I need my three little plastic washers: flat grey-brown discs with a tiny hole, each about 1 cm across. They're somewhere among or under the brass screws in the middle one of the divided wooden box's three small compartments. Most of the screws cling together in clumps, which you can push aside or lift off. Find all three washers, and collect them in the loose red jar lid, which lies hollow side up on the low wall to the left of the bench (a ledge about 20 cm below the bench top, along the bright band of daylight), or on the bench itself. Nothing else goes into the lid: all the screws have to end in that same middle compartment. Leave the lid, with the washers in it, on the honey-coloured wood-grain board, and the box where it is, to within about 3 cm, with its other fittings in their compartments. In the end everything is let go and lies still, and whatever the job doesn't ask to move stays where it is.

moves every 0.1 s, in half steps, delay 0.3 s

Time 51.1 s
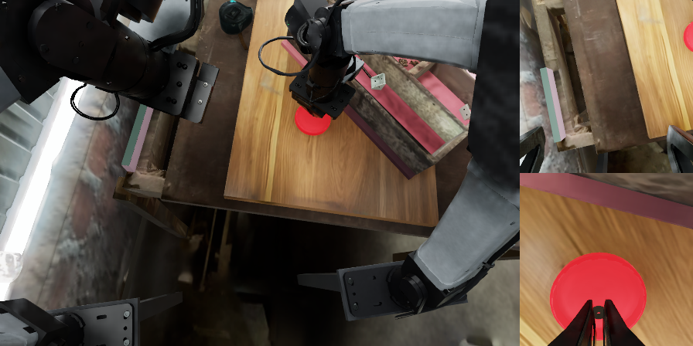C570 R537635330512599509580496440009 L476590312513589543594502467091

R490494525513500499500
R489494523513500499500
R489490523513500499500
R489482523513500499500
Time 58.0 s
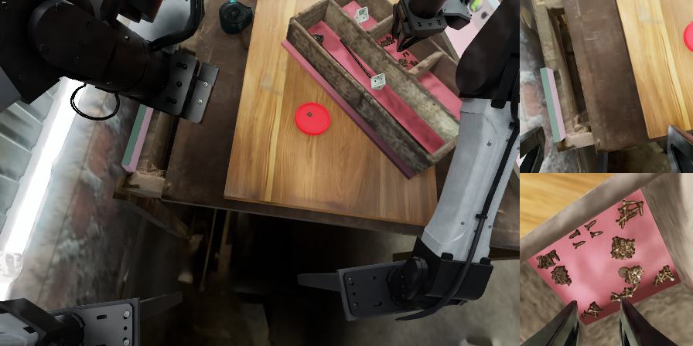C570 R582626370503600504516503401031 L476590312513589543594502467091

R502544482488502505500
R502532487491502502500
R499514496
hold
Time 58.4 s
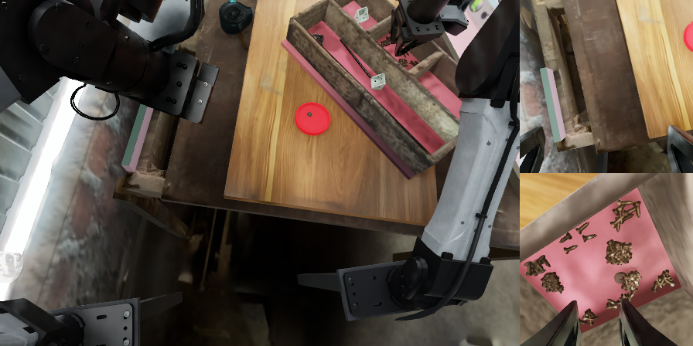C570 R583630368501600500515500401031 L476590312513589543594502467091

hold
hold
hold
R501490499501494501500
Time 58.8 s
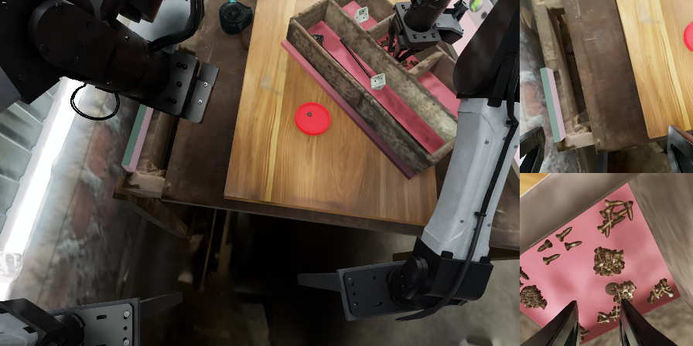C570 R583633367500600497514497401031 L476590312513589543594502467091

R502480496501486501500
R503480492501472501500
R505480488500460500500
R506478486503452500500
R508470491506448500500
R509462492508444500500
R510456496510444499500
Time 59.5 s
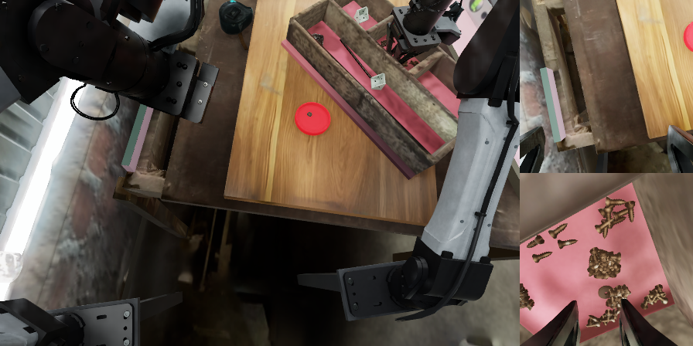C570 R583635365499600495525495403031 L476590312513589543594502467091

R509456498510450499500
R507458502510456499500
R507462502510468499500
R508464503510478499500
